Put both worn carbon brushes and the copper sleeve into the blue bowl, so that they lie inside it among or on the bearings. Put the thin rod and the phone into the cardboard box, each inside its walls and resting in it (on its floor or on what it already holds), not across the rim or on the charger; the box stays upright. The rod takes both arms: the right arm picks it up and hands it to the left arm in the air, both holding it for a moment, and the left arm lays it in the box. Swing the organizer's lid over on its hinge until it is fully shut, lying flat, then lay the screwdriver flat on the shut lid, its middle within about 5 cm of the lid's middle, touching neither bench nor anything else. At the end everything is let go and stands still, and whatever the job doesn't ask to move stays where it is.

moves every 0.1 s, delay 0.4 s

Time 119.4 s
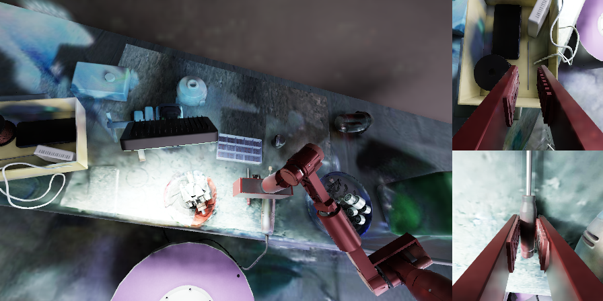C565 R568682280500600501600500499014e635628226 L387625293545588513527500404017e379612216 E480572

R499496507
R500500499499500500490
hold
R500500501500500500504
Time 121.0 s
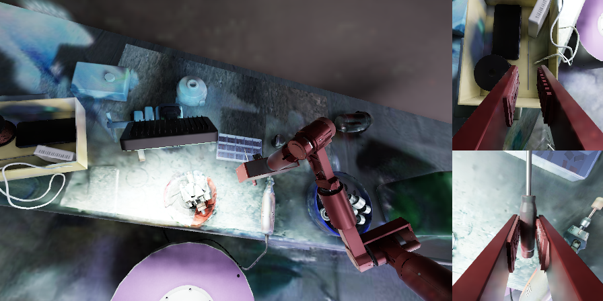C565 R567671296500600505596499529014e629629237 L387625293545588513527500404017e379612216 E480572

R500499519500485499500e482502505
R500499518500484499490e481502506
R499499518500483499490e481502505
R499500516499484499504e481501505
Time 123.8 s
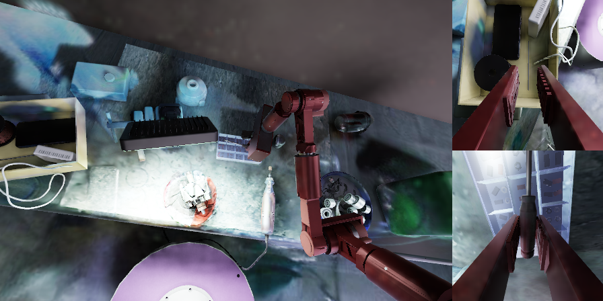C565 R567674322500600500522500598014e598631244 L387625293545588513527500404017e379612216 E480572

R500500500500500500494
R500500500500500500489
hold
hold
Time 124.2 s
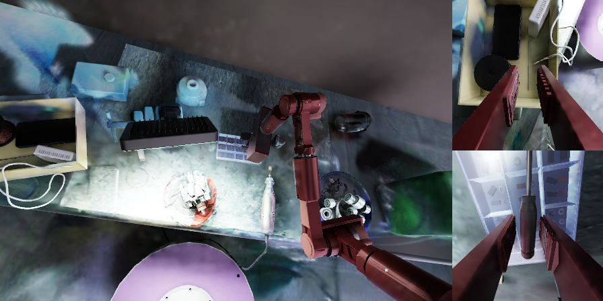C565 R567677322500600500522500598025e599631243 L387625293545588513527500404017e379612216 E480572

hold
hold
R500500500500500500512
R500500500500500500512
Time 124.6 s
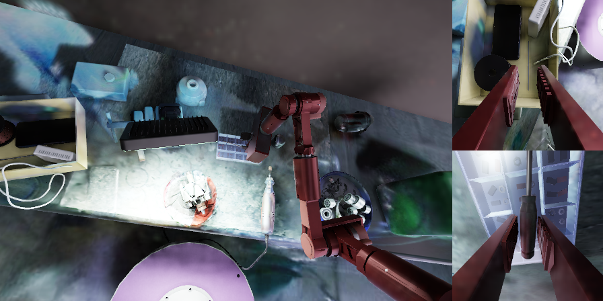C565 R567677322500600500522500598018e599631243 L387625293545588513527500404017e379612216 E480572

hold
hold
hold
hold
R500485500
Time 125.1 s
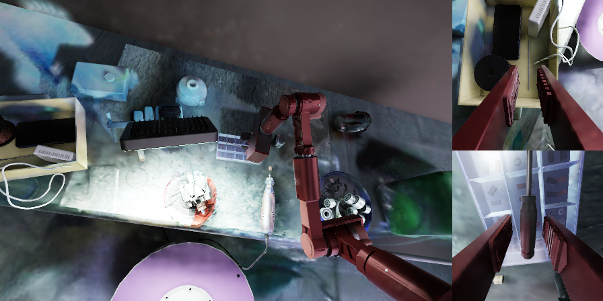C565 R567677322500600500522500598030e599631244 L387625293545588513527500404017e379612216 E480572

R500470500
R500458501e489496513
R500451500e486494518
R498471501
R499493502
hold
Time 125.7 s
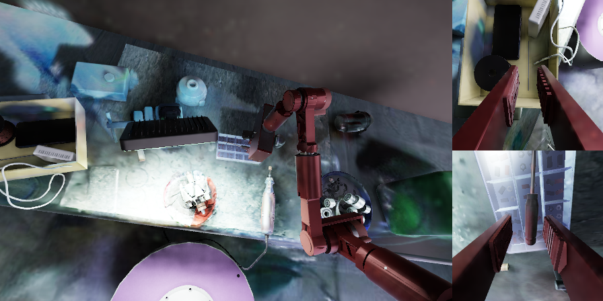C565 R567669321500600499522501598030e598631246 L387625293545588513527500404017e379612216 E480572

hold
hold
hold
hold
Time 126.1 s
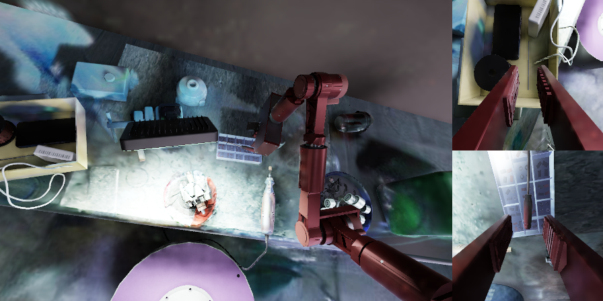C565 R566658322500600500522500598030e594629250 L387625293545588513527500404017e379612216 E480572

hold
hold
hold
hold
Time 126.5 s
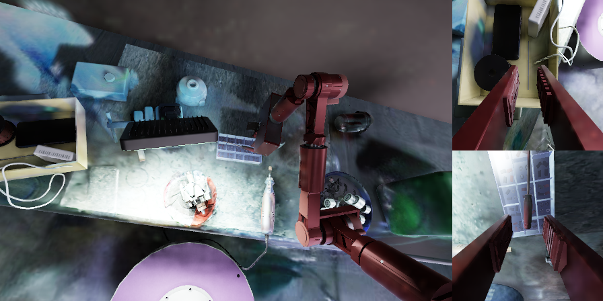C565 R566658322500600500522500598030e594629250 L387625293545588513527500404017e379612216 E480572

hold
hold
hold
hold
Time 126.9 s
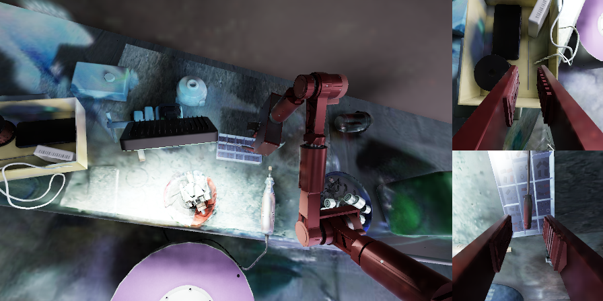C565 R566658322500600500522500598030e594629250 L387625293545588513527500404017e379612216 E480572

done
